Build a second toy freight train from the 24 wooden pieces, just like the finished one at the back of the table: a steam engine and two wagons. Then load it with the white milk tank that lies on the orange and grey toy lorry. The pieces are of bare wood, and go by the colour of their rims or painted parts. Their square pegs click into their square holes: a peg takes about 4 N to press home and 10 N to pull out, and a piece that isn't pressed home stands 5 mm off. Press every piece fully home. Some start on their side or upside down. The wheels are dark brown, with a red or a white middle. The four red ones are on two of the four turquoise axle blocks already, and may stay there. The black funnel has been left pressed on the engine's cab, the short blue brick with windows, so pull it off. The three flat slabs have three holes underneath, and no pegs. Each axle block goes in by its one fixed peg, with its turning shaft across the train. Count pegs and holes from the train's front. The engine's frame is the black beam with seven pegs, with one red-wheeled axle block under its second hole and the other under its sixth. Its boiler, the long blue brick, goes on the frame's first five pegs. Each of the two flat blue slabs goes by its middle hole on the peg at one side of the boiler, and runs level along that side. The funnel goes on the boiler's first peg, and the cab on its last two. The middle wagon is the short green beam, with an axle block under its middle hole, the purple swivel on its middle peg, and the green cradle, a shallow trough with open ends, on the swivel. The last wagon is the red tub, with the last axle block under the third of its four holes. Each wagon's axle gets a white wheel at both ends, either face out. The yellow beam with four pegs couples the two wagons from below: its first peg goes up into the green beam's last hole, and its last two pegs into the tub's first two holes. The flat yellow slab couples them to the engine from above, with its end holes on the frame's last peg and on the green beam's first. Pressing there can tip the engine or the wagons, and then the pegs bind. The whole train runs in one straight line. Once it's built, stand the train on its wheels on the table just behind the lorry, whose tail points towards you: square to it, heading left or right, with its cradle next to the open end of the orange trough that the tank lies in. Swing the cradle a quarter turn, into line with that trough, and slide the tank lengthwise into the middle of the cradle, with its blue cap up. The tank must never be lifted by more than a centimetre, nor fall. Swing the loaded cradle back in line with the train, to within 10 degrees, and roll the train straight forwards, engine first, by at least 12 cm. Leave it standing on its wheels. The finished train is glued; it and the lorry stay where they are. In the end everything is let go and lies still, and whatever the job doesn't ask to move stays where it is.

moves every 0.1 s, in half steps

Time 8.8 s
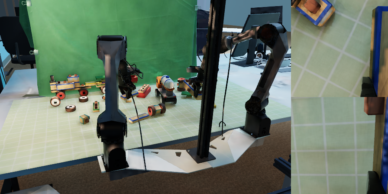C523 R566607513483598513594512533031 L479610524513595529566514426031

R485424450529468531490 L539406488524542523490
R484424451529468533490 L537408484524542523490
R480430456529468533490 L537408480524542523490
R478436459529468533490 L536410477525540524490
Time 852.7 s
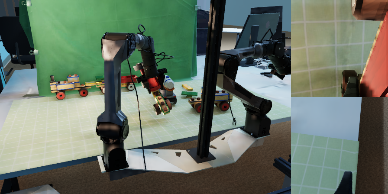C523 R661581493568565533546497411072 L513598507522596516591474531052

L510492506484454479490
L509492508484454479490
L511490509484456479490
L511490509484456479490
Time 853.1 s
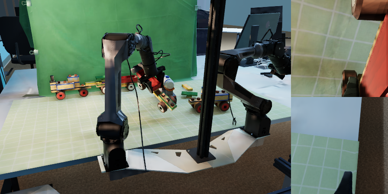C523 R661581493568565533546497411072 L515597509528595515577468555052

L511490509483456478490
L509488508483456478490
L509488508483456478490
L510488506482456480490
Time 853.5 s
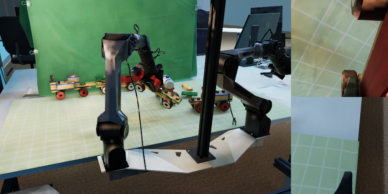C523 R661581493568565533546497411072 L516596511534593515557467575052

L511488509480456479490
L511486509480456479490
L511486509480456479490
L511484509480458479490
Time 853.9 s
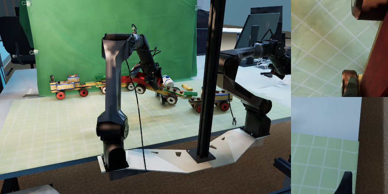C523 R661581493568565533546497411072 L517594513540590515533471590052

L510484511478458478490
L508484509478458478490
L508488509476458477490
L508494507475458479490
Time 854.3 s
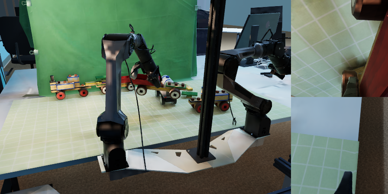C523 R661581493568565533546497411072 L518593515546588515508479597052

L505516503472460481490
L502538497470462485490
L498562487473472491490
L495572481476482498490
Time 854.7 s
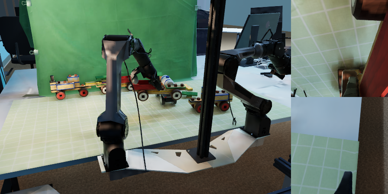C523 R661581493568565533546497411072 L518598514549587511489494599052

L494568483484488500490
L496552486488492500490
L498542492493494500490
L501536494496496500490
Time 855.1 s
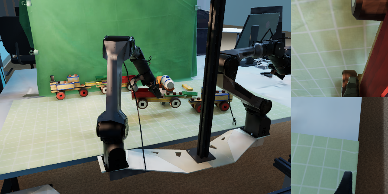C523 R661581493568565533546497411072 L517607512547588507485500599052

L500534496
L501530494
L502524497
L502522497
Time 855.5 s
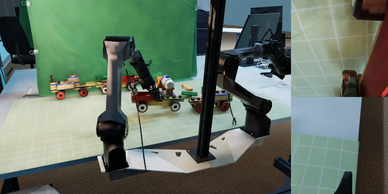C523 R661581493568565533546497411072 L517611512547588507484501599052

L502522497
L503524495
L503520495
L502514497
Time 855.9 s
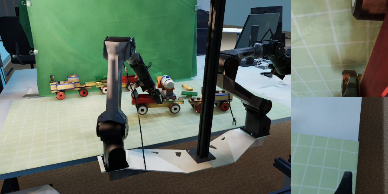C523 R661581493568565533546497411072 L517614512547588507484501599052

L502508497
L502506497
L503504495
L503504495
L503504495
L500504496
L500504496
L502504497
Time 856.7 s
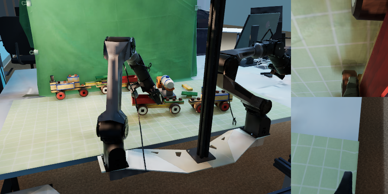C523 R661581493568565533546497411072 L517614512547588507484501599052

L502504497
L502504497
L500504496
L500504496
L500502496
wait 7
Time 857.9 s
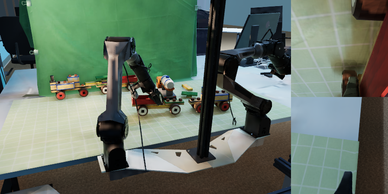C523 R661581493568565533546497411072 L517615511547588507484501599052

L501502503
L501506503
L500510500
L500514500
L500516500498500499490
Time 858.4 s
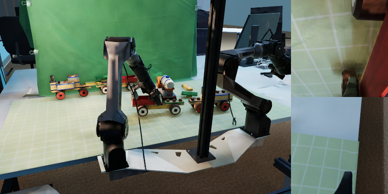C523 R661581493568565533546497411072 L517615512547588507484501599052

L500516500
L500512500
L500510500
L498510499
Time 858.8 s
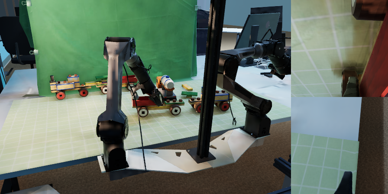C523 R661581493568565533546497411072 L517616512548587507484501599052

L498508499
L498508499
L498508499
L498508499
L498508499
L498508499
L498508499
L498508499
L498506499
L497506498
L497506498
L497506498497500501522
L497506498497500501522
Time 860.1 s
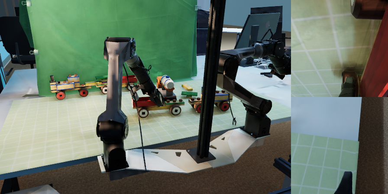C523 R661581493568565533546497411072 L517617512548587507483501599064

L498504499499500502515
hold
hold
hold
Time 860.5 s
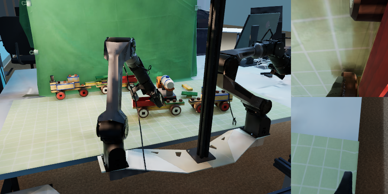C523 R661581493568565533546497411072 L517617512548587507483501599072

L497502498
R504490528499490502486 L488486497
R509480556498480503486 L480470495
R512476563500478504492 L479462497
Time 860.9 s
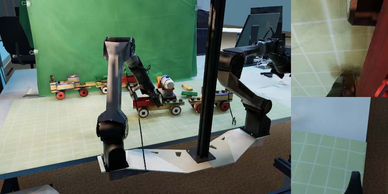C523 R661580498564567537551498414059 L516616512548588508483501599072

R514474571498476503500 L478454494
R512474579498474503500 L481452493
R509474591498470503500 L479452492
R508480570499478502500 L486462492
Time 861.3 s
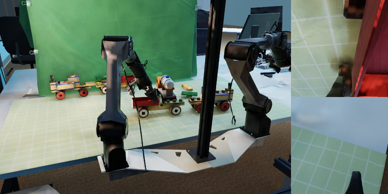C523 R663577509557569544563498422058 L512610512548587508483500599072

R503484571499478502500 L492474493
R499488578498476503500 L497484494
R495486592498474503500 L499486495
R496488570499480502500 L499488495
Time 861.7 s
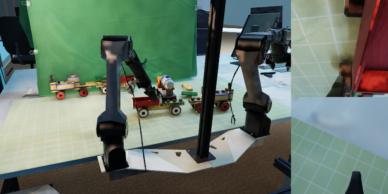C523 R663576521549572550572498431058 L512609512548587508483501599072

R492492569499482502500 L499488495
R488496576498480503500 L499488497
R484494590498476503500 L500488496
R488494569499482502500 L499488497
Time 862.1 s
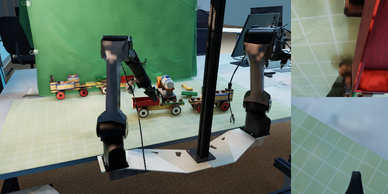C523 R661576532542574553580498440058 L512609512548587508483501599072

R483498569499482502500 L499488495
R477500575499480502500 L500488496
R472502588499478502500 L499488495
R477500568499484502500 L499488495
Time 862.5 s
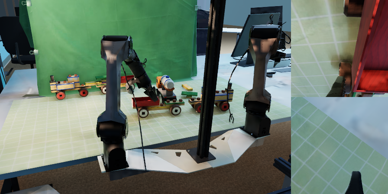C523 R657577544535576555586498449058 L512609512548587508483501599072

R473502566499484502500 L499488495
R466506570499482502500 L499488495
R461510579499480502500 L499488495
R471506562499484502500 L499490497
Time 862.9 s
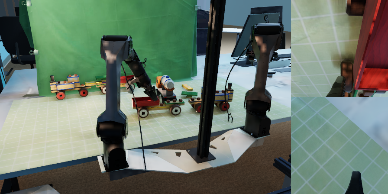C523 R652579554528577557591498458058 L512608511548588507483501599072

R466508561499486502500 L500494500
R460510565499484502500
R450514575497480501500
R462510557499486502500
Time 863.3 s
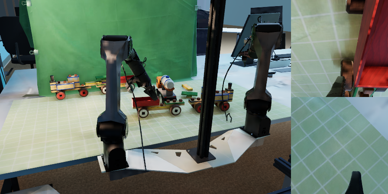C523 R646582563522579558594499467058 L512607511548587507484501599072

R461510556499486502500
R454514559499484502500
R445518567499482502500
R454514552500486500500
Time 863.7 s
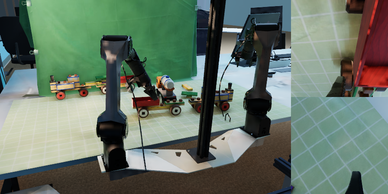C523 R639585572516580558597499475058 L512607511548587507484501599072

R453514549500486500500
R445516551499484502500
R438520559499482502500
R450516545499486502500
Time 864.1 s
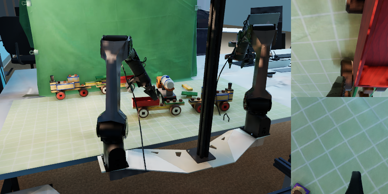C523 R631589579511581557599499483058 L512607511548587507484501599072

R447518543500486500500
R440520544500486500500
R430524552499482502500
R445518539499486502500
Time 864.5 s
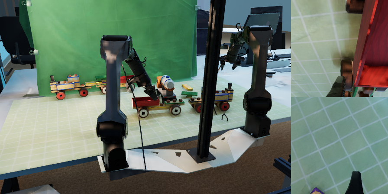C523 R621593586505582557600500491058 L512607511548587507484501599072

R445518535500488500500
R438522535500486500500
R427526541499484502500
R442520531500486500500
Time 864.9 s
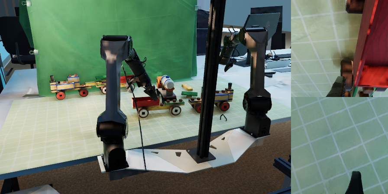C523 R612598591501583555600500499058 L512607511548587507484501599072

R442522529500488500500
R435524529500486500500
R423528534499484502500
R439520525500488500500
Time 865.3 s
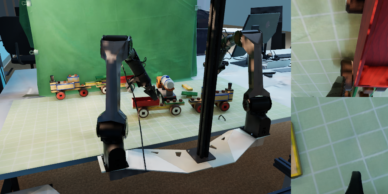C523 R602603594496584554600500507058 L512607511548587507484501599072

R439522522500488500500
R432526521500486500500
R421530524499484502500
R439524518500488500500
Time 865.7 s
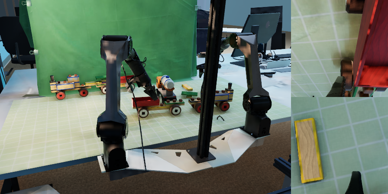C523 R592608597492585552599500514058 L512607511548587507484501599072

R436524514500488500500
R432526514500488500500
R429528514499486502500
R437524512499488502500
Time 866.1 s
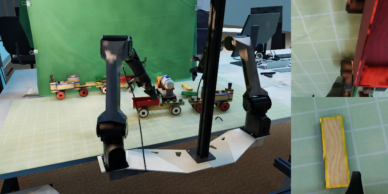C523 R583613598489586550598500521058 L512607511548587507484501599072

R447520508500490500500
R453514505500492500500
R460512505500492500500
R465510505502494501500
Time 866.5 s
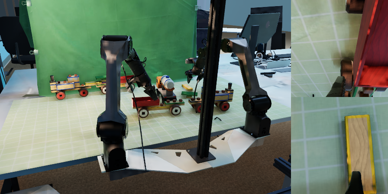C523 R576617599487586549597501525058 L512607511548587507484501599072

R472508504
R475506504502496501500
R476504505
R476502505502496501500
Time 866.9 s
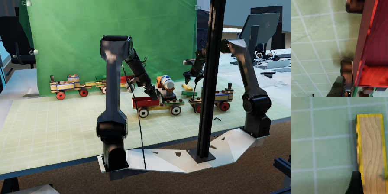C523 R573619598486587548596501527058 L512607511548587507484501599072

R475502506
R481502505
R485500505
R489498503
